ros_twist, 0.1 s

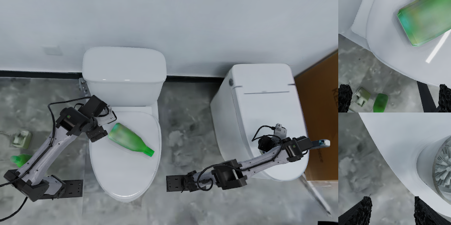R 160 -640 641, 35 -17 -92, -40 -92 2, 43. L 250 122 639, 19 -14 -97, -87 -48 -10, 85. Camera -2 -6 1591, 30 -18 -93, -5 -98 18

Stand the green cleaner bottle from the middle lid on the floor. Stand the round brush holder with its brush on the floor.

right_twist: {linear: {x: -0.031, y: -0.102, z: -0.020}, angular: {x: -0.05, y: -0.03, z: -0.10}}
right_gripper: {position: 0.043}
left_twist: {linear: {x: -0.057, y: -0.193, z: -0.076}, angular: {x: 0.22, y: 0.05, z: -0.86}}
left_gripper: {position: 0.079}
